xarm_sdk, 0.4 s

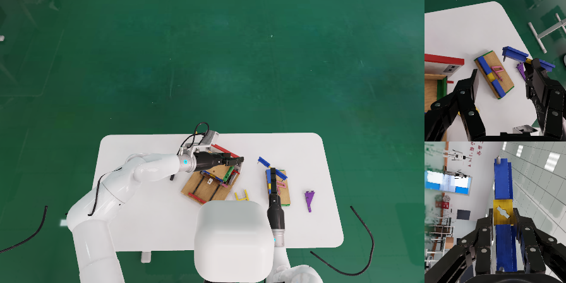R 559 -248 251, 98 3 21, -21 25 94, 24. L 574 -81 339, 38 -72 -58, -48 -69 54, 66. Camera 75 8 1393, 47 1 -88, 4 -100 1
right.set_servo_cartesian([558.7, -247.8, 251.1, 77.4, 14.8, 88.6])
right.set_gripper_position(197)
left.set_servo_cartesian([574.1, -81.3, 338.8, 136.9, -37.3, -4.9])
left.set_gripper_position(543)

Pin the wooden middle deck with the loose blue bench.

right.set_servo_cartesian([554.0, -203.4, 284.8, 72.5, 31.0, 93.4])
right.set_gripper_position(0)
left.set_servo_cartesian([573.8, -81.7, 337.6, 136.7, -37.1, -4.9])
left.set_gripper_position(551)
